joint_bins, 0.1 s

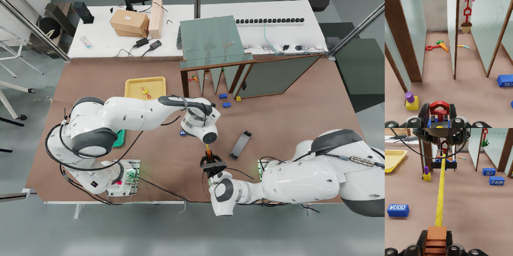R joints 93 10 10 -140 -72 110 149, 103 -60 154, 86 12 -50, 14 -99 0, 22. L joints -38 26 -32 -112 77 120 -121, 395 -24 184, 76 6 -64, 7 -100 -2, 25. Camera -33 28 1051, 32 1 -95, -1 -100 -2

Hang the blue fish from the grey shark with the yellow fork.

128 128 128 128 128 128 128 0 128 128 128 128 128 128 128 1
